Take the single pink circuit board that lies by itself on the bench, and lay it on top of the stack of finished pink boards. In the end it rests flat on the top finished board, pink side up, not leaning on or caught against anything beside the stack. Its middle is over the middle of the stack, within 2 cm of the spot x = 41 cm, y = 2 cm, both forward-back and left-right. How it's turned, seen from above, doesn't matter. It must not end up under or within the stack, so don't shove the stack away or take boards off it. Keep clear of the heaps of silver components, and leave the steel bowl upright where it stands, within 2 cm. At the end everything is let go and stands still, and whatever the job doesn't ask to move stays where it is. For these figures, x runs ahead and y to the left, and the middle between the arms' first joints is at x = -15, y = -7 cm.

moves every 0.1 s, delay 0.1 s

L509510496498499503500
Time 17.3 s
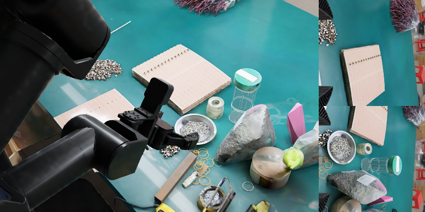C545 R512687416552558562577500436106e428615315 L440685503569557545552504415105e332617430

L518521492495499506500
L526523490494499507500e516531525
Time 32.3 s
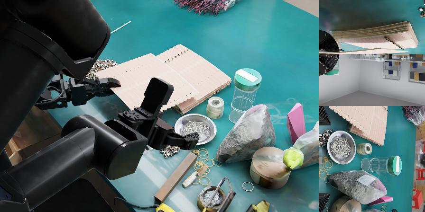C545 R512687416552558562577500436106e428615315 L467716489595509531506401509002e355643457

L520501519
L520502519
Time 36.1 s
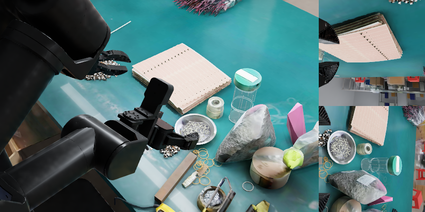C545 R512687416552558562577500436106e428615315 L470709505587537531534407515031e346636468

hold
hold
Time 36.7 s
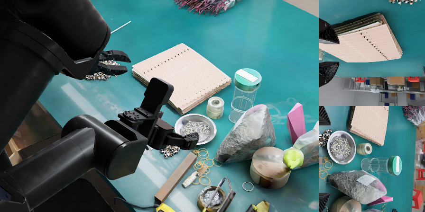C545 R512687416552558562577500436106e428615315 L470709505587537531534407515031e346636468

hold
hold
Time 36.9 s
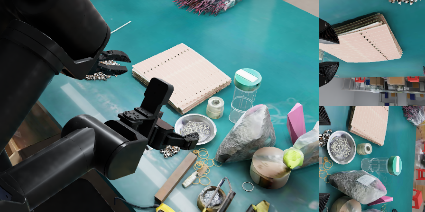C545 R512687416552558562577500436106e428615315 L470709505587537531534407515031e346636468

done
